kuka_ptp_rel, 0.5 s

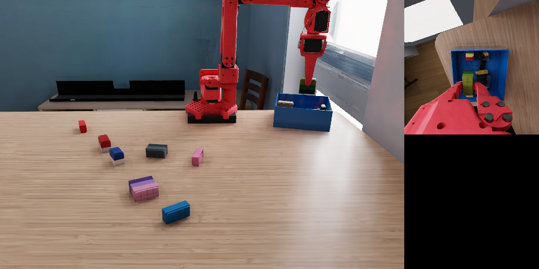R joints -91 1 1 87 -106, 1 195 87, 0 1 -100, 96 -29 0, 16. Camera 653 -26 238, -92 1 -38, 1 100 0

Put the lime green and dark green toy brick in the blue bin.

PTP_REL {A1 0.16, A2 1.15, A3 8.82, A4 -9.21, A5 -0.08}
GRIP(0.4)
